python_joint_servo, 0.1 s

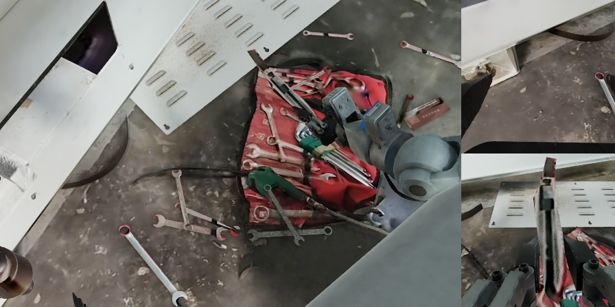R joints -75 19 -9 104 61 14 25, 453 -383 249, 87 3 -49, 8 -99 8, 23. L joints 91 -76 -28 -116 -11 31 2, 425 200 249, 81 -14 -57, -16 -99 2, 101. Camera 99 71 1202, 34 -27 -90, -62 -78 0
right.servo_j([-1.317, 0.328, -0.151, 1.809, 1.060, 0.242, 0.432])
right.gripper.move(0.023)
left.servo_j([1.595, -1.327, -0.486, -2.033, -0.191, 0.534, 0.027])
left.gripper.move(0.101)

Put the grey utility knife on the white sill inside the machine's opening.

right.servo_j([-1.279, 0.311, -0.156, 1.832, 1.013, 0.193, 0.366])
right.gripper.move(0.000)
